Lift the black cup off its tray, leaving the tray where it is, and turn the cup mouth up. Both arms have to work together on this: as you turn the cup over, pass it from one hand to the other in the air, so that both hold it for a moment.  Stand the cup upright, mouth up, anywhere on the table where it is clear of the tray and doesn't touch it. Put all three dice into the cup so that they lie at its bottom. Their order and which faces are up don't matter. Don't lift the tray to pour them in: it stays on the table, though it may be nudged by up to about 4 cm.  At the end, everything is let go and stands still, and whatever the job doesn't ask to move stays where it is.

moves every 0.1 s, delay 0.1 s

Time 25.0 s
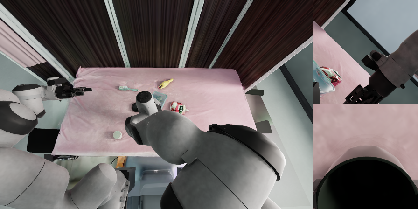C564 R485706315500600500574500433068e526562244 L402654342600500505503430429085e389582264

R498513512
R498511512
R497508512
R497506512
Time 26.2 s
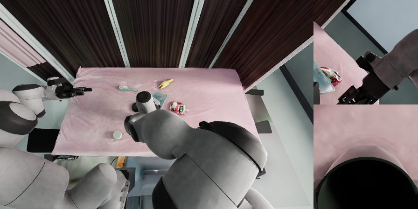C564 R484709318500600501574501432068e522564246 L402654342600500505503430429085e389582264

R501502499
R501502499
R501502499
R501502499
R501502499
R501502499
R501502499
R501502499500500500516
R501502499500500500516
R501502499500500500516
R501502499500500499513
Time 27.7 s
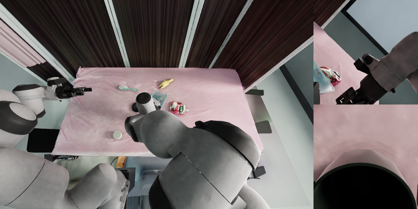C564 R484711318502600501574500433084e521566247 L402654342600500505503430429085e389581264

R499493499
R500494498
R501495497
R503481495
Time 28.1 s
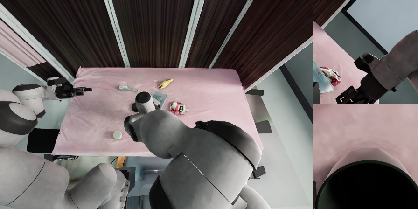C564 R483710319501600502574501433084e521565246 L402653342600500505503430429085e389581264

R505468493
R505460493
R503457493
R496464502498495501500
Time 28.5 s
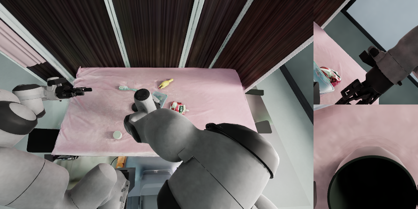C564 R483703320501600503574501433084e525562244 L402653342600500505503430429085e389581264

R491473512498490501500
R484487525499483499471
R480497537500478498471
R483505535500482497471
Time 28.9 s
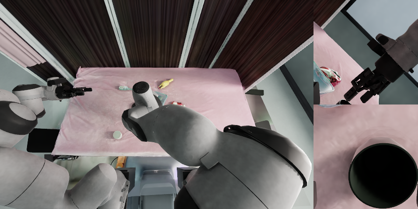C564 R480692322498600502580503440076e531559243 L402653342600500505503430429085e389581264

R481518537499481497486
R480528537499480497500
R482529530498483497500
R482532529498484498500
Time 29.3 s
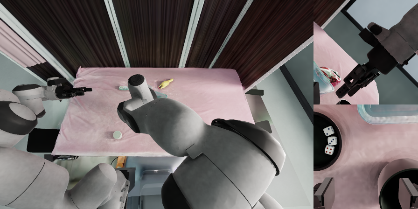C564 R475693331498600503590503457055e526563247 L402653342600500505503430429085e389581264

R482531525498485498500
R483528523498486499500
R484525521498488499500
R487521516498491500500
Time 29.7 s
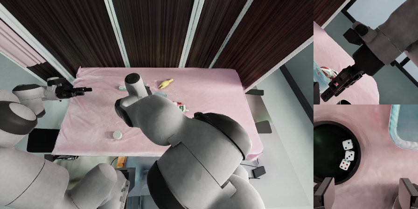C564 R472698337500600503595501469055e520568252 L402653342600500505503430429085e389581264

R489519513498492500500
R491517511497493501500
R491517510497494501500
R492516510497494501500
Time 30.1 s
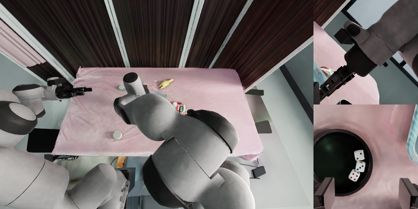C564 R469701341500600503597500477055e517572255 L402653342600500505503430429085e389581264

R492517510497494500500
R491517509497494500500
R492516507498495500500
R493515506498497501500
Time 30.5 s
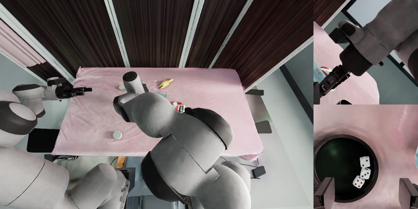C564 R468703343500600503598500482055e516574257 L402653342600500505503430429085e389581264

R495513504498498501500
R496512503
R496511503
R496511502
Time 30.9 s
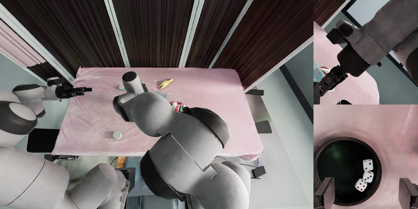C564 R467704344500600503599500484055e515575258 L402653342600500505503430429085e389581264

R497510502
R498508502
R499505501
hold
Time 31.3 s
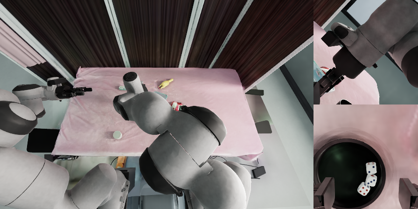C564 R466706345500600501599501484055e514577260 L402653342600500505503430429085e389581264

R499498499
R500497499
R500497499
R501497498
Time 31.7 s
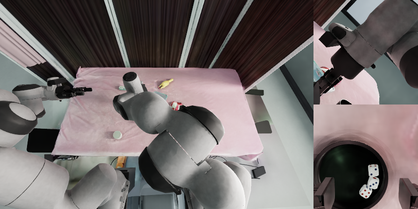C564 R466707345500600501599501485055e514578260 L402653342600500505503430429085e389581264

R501498498
R502498498
R501498498
R502498498
R501498498
R501503498500500500460
R501508498500500500460
R501513498500500500460
